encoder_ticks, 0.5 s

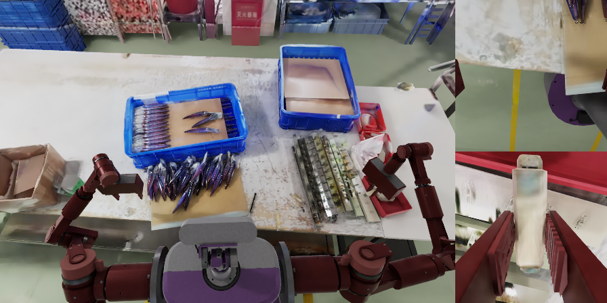R joints 158 -12 -139 -86 84 112 72, 388 -667 87, -5 0 -100, -92 -39 4, 19. L joints 38 56 -55 -115 -70 128 -59, 384 398 146, 2 -1 -100, 0 -100 1, 92. Camera -144 -26 1221, 57 0 -82, -3 -100 -2
3850,1913,469,1071,3005,3323,2873,19,2476,2688,1422,736,1257,3500,1377,92

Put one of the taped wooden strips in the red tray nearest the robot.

3909,2024,393,1158,3020,3276,2722,0,2476,2688,1422,736,1257,3500,1377,92
